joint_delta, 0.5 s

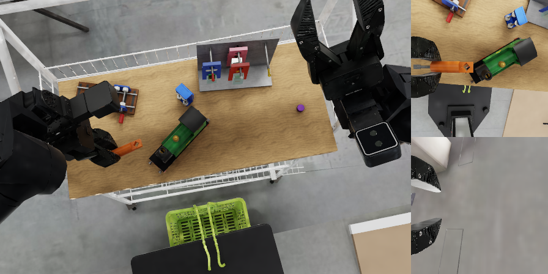R joints -31 -69 43 -110 -4 -49 -53, 423 -223 596, 38 33 86, 4 -94 34, 46. L joints -61 44 -64 -114 -2 71 -87, 406 124 160, -15 -32 -94, -98 -5 18, 19. Camera 205 -27 979, 23 -6 -97, -24 -97 0

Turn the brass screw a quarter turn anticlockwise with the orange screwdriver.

R468540496636624415529498 L522457588582585407482481
